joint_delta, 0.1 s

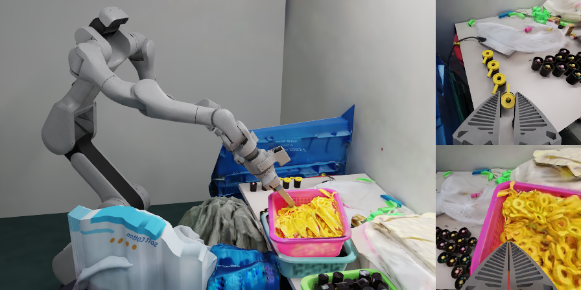R joints 13 -18 -55 -34 35 -42 26, 787 -149 135, 52 32 -80, 50 -87 -2, 0. L joints 47 16 14 -106 -49 57 42, 596 199 54, 66 5 -75, 8 -100 0, 29. Camera 1068 -1665 907, -32 88 -34, 94 34 0

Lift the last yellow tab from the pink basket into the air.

R500500500500500500500517 L500500500500500500500513
